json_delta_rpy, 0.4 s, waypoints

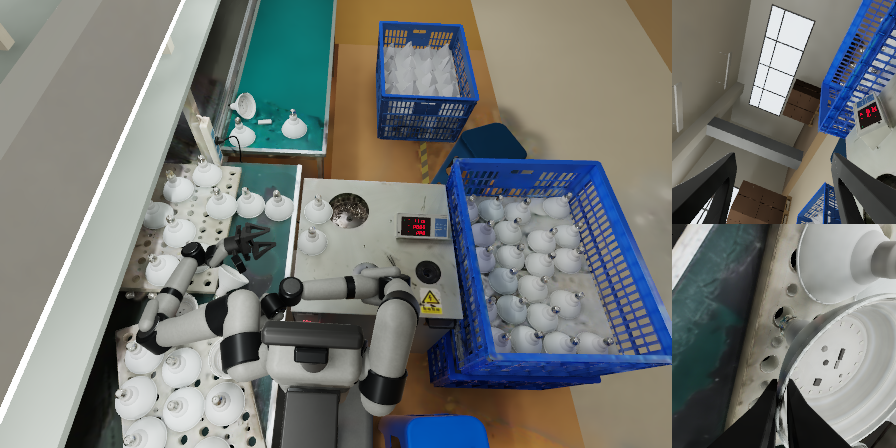R 68 211 226, -31 34 -89, -58 67 46, 6. L 375 177 329, 21 -96 16, -29 -22 -93, 60. Camera -165 -33 1354, 51 1 -86, 5 -100 2

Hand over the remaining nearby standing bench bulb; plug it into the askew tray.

{"right": {"position": {"x": -6.5, "y": 3.1, "z": 0.6}, "rotation": {"roll": 0.1, "pitch": -1.5, "yaw": 0.9}, "grip": 0.00}, "left": {"position": {"x": 0.0, "y": -0.1, "z": 0.1}, "grip": 0.67}}
